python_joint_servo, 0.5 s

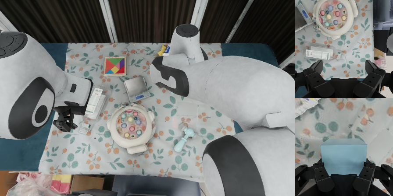R joints 18 26 -1 -112 1 138 23, 588 -61 97, 0 0 -100, -78 -63 0, 62. L joints 1 -42 -1 -154 0 112 46, 325 253 301, 0 1 -100, -100 0 0, 85. Camera 159 -7 857, 40 7 -91, 13 -99 -2
right.servo_j([0.322, 0.455, -0.012, -1.963, 0.013, 2.416, 0.403])
right.gripper.move(0.062)
left.servo_j([0.016, -0.724, -0.010, -2.690, 0.001, 1.960, 0.795])
left.gripper.move(0.085)

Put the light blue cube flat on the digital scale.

right.servo_j([0.430, 0.559, 0.014, -1.807, -0.010, 2.363, 0.550])
right.gripper.move(0.021)
